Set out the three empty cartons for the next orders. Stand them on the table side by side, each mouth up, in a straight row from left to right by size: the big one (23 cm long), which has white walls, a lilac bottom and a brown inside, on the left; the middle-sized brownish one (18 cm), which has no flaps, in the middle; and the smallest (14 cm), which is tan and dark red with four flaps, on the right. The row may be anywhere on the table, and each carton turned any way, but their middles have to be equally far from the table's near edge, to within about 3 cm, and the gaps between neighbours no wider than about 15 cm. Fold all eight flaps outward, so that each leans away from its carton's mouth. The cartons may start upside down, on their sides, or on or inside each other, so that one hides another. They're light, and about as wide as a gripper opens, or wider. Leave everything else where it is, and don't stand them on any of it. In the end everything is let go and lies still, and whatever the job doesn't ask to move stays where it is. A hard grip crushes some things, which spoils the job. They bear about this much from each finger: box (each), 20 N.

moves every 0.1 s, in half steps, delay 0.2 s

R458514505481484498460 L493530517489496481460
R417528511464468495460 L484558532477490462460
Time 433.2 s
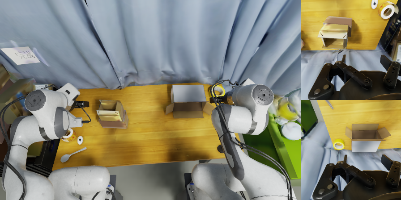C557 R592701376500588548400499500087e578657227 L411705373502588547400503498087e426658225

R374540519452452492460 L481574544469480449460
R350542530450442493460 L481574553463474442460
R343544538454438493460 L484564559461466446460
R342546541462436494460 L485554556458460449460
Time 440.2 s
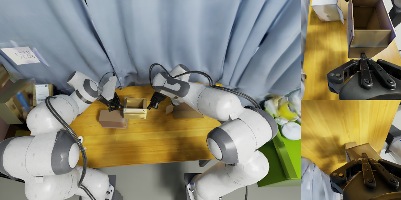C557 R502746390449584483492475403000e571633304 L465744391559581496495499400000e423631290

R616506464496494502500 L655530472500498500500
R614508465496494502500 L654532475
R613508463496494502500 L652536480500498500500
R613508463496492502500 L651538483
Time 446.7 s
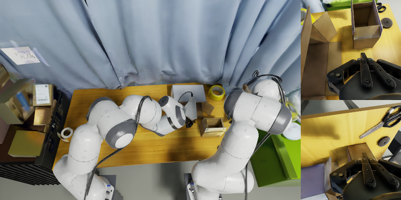C557 R633774379449583478501475403000e596645331 L572773381561579502492508401000e464652326

R385414496493504499500 L286438485544574508500
R354442492493502499500 L290442483546574507500
R337464489493502499500 L290446483546576507500
R335478489493502499500 L291450485546576507500
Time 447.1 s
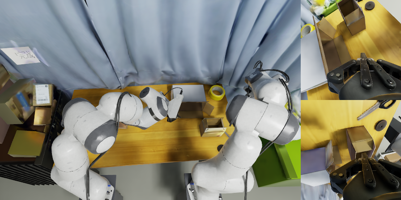C557 R622758382446581479501475403000e593639320 L546762384561580499460530414000e449640317

R339488493496504495500 L295456483546576507500
R342494499498506496500 L299460484545574505500
R343496500500508496500 L303468484544574503500
R343498502500510496500 L305474483542576504500
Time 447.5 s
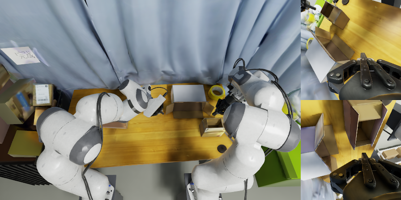C557 R596754383444579475503472404000e587635311 L520754387559581497432548445000e438634305

R343498502500510496500 L310482483541576502500
R344498504500508496500 L312488484540576501500
R347500505500508496500 L317496484539576499500
R348500507500508496500 L319502483539576499500
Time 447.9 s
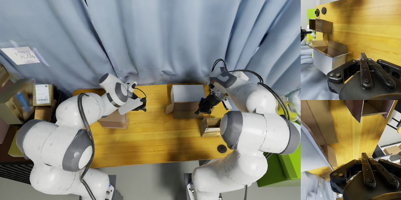C557 R566753385443578475502471404000e583633306 L489749390556582494417556493000e431632297

R350502510498508496500 L323510483539576497500
R350502510498508496500 L326514484538576495500
R351504514498508496500 L329518487536576496500
R352510516498508496500 L332524492535578494500
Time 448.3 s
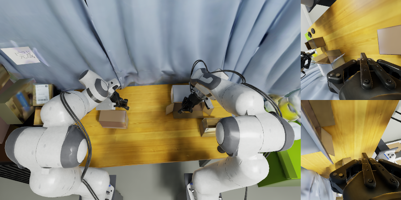C557 R543753387442578475502470404000e579632305 L466750392555583492422554532000e427631296

R352514520498508496500 L334532496533578495500
R351516527498508496500 L335540499532578493500
R349520533496508497500 L336548501530576492500
R346524536496508497500 L338550500530576492500
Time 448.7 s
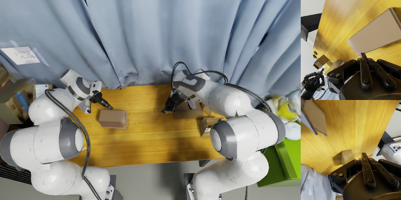C557 R518752387441577476500470405000e574633306 L441752394553584491443543570000e423632300

R347536538495510498500 L336554501527578491500
R350546539493510499500 L336556501527578491500
R385580533493512499500 L367572495522568491500
R421612529493512499500 L400588490516558492500
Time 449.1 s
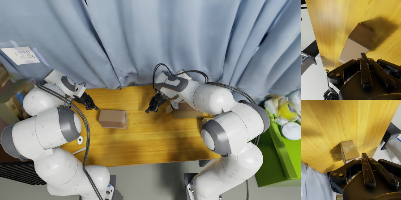C557 R493753388440576476499469405000e567635312 L416758397551585488476527593000e419635310

R462596527495510498500 L443572483506538495500
R488566526499506498500 L471546481499522498500
R500532527 L485520483496512500500
R501508526 L488504484496506502500
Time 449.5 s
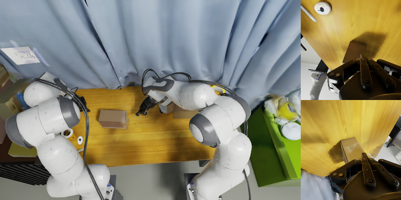C557 R480765389438574475495464407000e560641322 L403768398551585485502517599000e414639321

R504502522 L490500480496504502500
R505502520 L491500478495502503500
R506506513 L493500477494502501500
R506508508 L495500480
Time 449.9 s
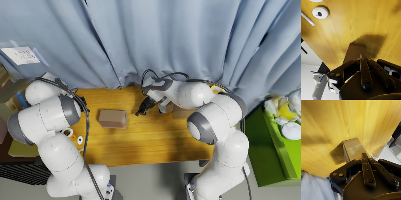C557 R480767391438575476494465406000e559642324 L402770398550585483505516599000e414641323

R506508504 L497500484
R504506503 L499500489
R503504501 L502500495
L503500496
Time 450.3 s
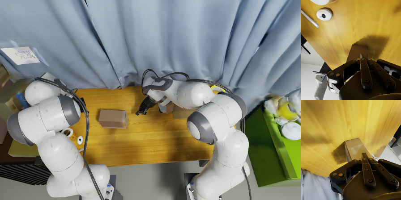C557 R480768392438575477493466406000e559642324 L401770396550585481506518598000e414641323

hold
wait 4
R488526493499502498500 L519518498501502502500
R473552486 L536538496
R458572482499504498500 L550556494501504502500
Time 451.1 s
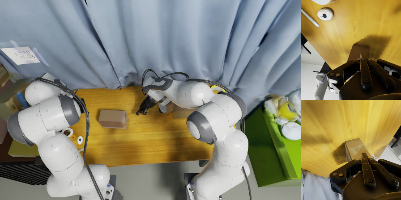C557 R480768392438575477493466406000e558643325 L401770395550584481506519598000e414641324

R445580478498506501500 L556568497
R437568484 L558564501
R435552489 L555560504
R437530499 L551544509
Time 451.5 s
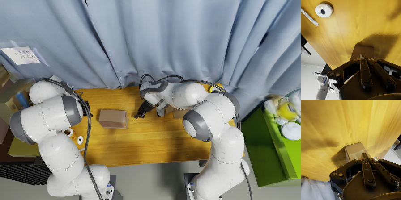C557 R476777390439576477492466406000e555646329 L407776393549584478509520597000e416641324

R442514504 L545530511505498497500
R452500506 L537516513505496497500
R458492505 L534506515506496499500
R462486505 L529498515506494499500
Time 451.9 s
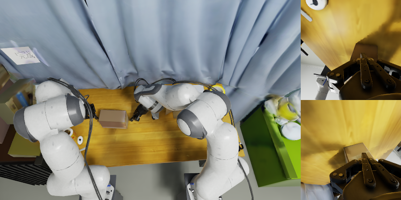C557 R469783389439576477492466406000e551650332 L415781391549584477511521597000e417642326

R465482501 L531492514506494499500
R473488500497506499500 L524492513506494499500
R480492496 L518494514506494499500
R484484494 L516486510505494497500
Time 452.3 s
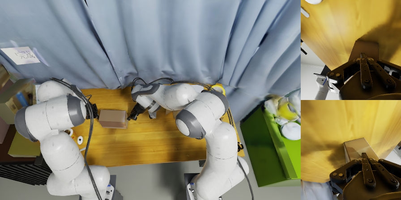C557 R465781390438575478493466406000e550651333 L418781391548584477511521597000e418641326

R484474494 L516476510505494497500
R484464494 L518468509504496498500
R484454494 L517462507504496498500
R485456492 L517470503
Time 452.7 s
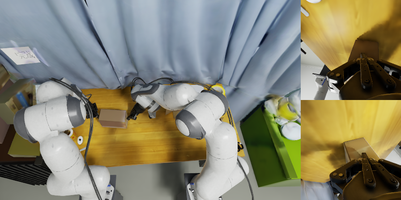C557 R464781390438575478492466406000e550650332 L418779392548585478510519598000e418640324

R486462489 L518478496
R487472486 L519488493
R488476484 L518494491
R488478484 L518496491
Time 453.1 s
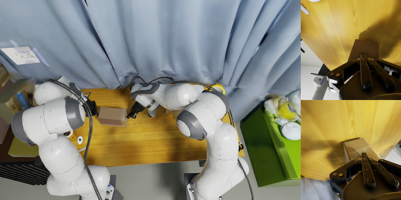C557 R464778391438576479491467406000e550650331 L417776394548586481508518598000e418639322

R488478484 L518496491
R488478484 L519496493
R488480484 L519494493
R487480482 L520494495
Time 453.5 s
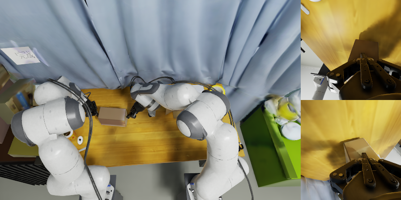C557 R464778392438576479491467406000e550649331 L417776393548586480508518598000e418639321

R487482482 L520494495
R487482482 L520494495
R487438482 L520452495
R487394482 L522408494
R488354479494502505500 L523368493495500494500
R488330475489502510500 L527344491491500491500
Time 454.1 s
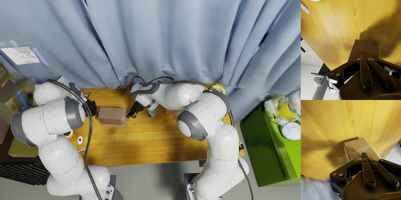C557 R464775392439576479490467406000e552647329 L417773393547586480508518598000e419638318

R495326467477506518500 L537338484478496486500
R503330461465508524500 L546344480466494481500
R510342457452512530500 L555354480452492474500
R512348456444516536500 L558366483442490472500
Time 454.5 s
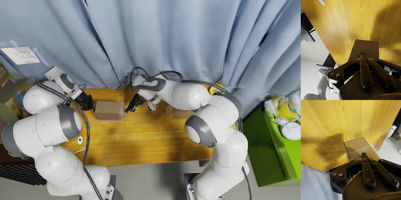C557 R464754391435572476491462408000e557642322 L418752391550583476507524597000e419635310

R513368458437522539500 L559388489437484470500
R514386460435524540500 L559408498434480469500
R515414462433526537500 L563438507433474468500
R517434461432528535500 L563460512433470468500
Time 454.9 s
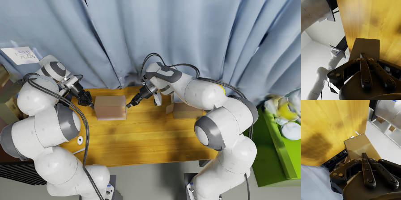C557 R469734388423553465493438422000e564638318 L423731384560568458505550587000e418635311

R518456463431530531500 L563482516432466470500
R518468463432532528500 L563494516432464470500
R520476464433532526500 L566500517435462471500
R521480465431534522500 L568500516437458475500
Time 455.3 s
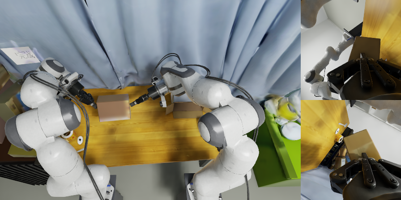C557 R475726385411528464495415447000e568637318 L430724379573544448500577564000e416638319

R525480468431534518500 L570500513436456478500
R526478467430534516500 L573498509437454479500
R529476468432536511500 L577498507437454484500
R531474467430536507500 L579496507438452486500
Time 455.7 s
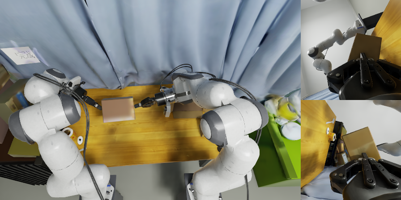C557 R480727383403508476497402479000e570637318 L437724378585520452498594534000e413642325

R535472463430536503500 L581496507438452490500
R537472462430538498500 L584496508437452495500
R543474464432538493500 L588498508438452501500
R545476465432538488500 L592498507438452505500
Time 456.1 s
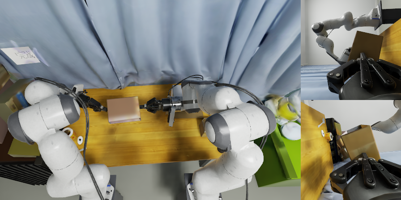C557 R488726382400500493499401514000e573635311 L445724376594501466499600500000e413641324

R549476463432536484500 L596498505439454512500
R551474462431536482500 L598498501440456513500
R553472459433534481500 L600498501440460518500
R553470459435534480500 L599498499439462521500
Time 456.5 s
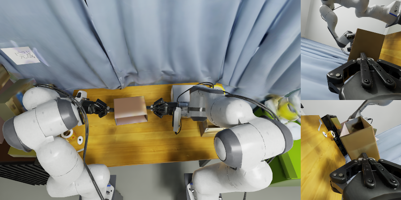C557 R499727382402511514497414551000e577631293 L456723376599495489500593462000e415637314

R556472455433530477500 L598498497438464523500
R558476454434526474500 L600498496439466525500
R561478457435524471500 L601498493440470527500
R563482461434522469500 L603496493441474529500
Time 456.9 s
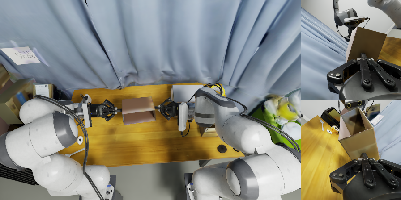C557 R509725381407528524499433574000e580632274 L466724376600503504500578437000e419632300

R566488462433520468500 L605494492440476531500
R567492463433518466500 L606494494440478533500
R569492469432514464500 L608492494441480535500
R569488473430510465500 L607490497441482535500
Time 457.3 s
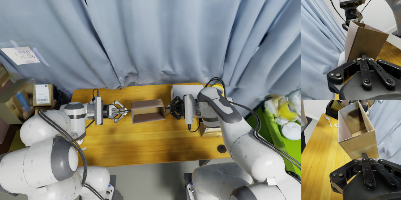C557 R523724378417551522499459591000e580636258 L479724375597520511499552415000e423631281

R574492478428506466500 L613492499441484535500
R578496482426502467500 L617494504440486533500
R579532489429498468500 L620522509445488533500
R578564496430496469500 L617554512447492532500
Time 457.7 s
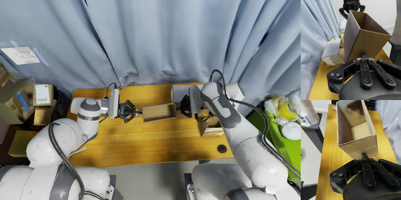C557 R538723375431572508501490599000e576637256 L493725372591541507498521402000e427632269

R564598498440494476500 L604590517455496526500
R551618500447494481500 L594616524461498521500
R533630500456494488500 L575634531470500517500
R521634499465494492500 L563644534477500511500
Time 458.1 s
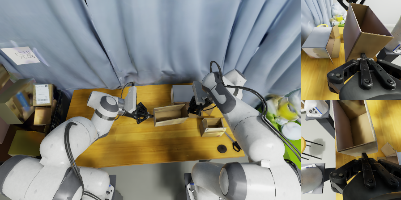C557 R553732373445583486501517598000e576632272 L508732369583556497501494400000e430632274

R506638504478496495500 L549648537487498506500
R497640504487498500500 L538648537
R492638502492496502500 L531644536
R488634499495498504500 L526642536
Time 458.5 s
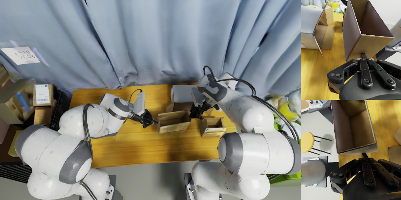C557 R559755374451583472501533595000e578631294 L513755368578561489501481402000e434632296

R486612498 L522620536
R485592496 L520600537505498497500
R485556496 L517566536506496499500
R483528497 L516538537506496499500
